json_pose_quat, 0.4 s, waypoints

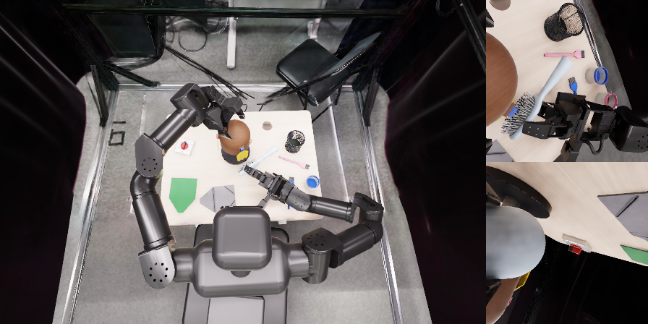R 402 -52 101, 61 77 -20, -18 38 91, 70. L 521 -8 276, -32 -56 -77, -87 50 0, 101. Camera 25 1 1270, 33 -2 -94, -4 -100 1
{"right": {"position": [0.402, -0.052, 0.101], "rotation": [0.320, 0.109, 0.767, 0.545], "gripper": 0.070}, "left": {"position": [0.521, -0.008, 0.276], "rotation": [0.297, 0.472, -0.812, 0.170], "gripper": 0.101}}

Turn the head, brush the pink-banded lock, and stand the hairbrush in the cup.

{"right": {"rotation": [0.320, 0.110, 0.768, 0.544], "gripper": 0.050}, "left": {"position": [0.527, -0.004, 0.246]}}
